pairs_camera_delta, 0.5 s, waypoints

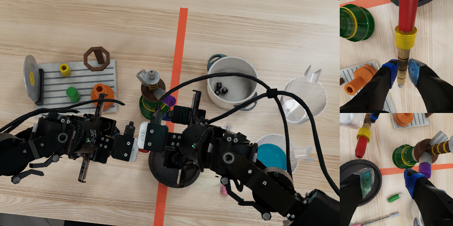R -12 32 768, -51 -15 85, 18 -98 -6, 36. L -111 55 836, 36 11 92, -24 97 -2, 13. Camera 897, 0 -31 -95

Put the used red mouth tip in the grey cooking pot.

R: position x=-13 y=+27 z=+13 rotation rx=-24.1 ry=-17.1 rz=+19.3 grip=-1 | L: position x=-1 y=-1 z=+0 rotation rx=+0.1 ry=+0.0 rz=+0.0 grip=-13
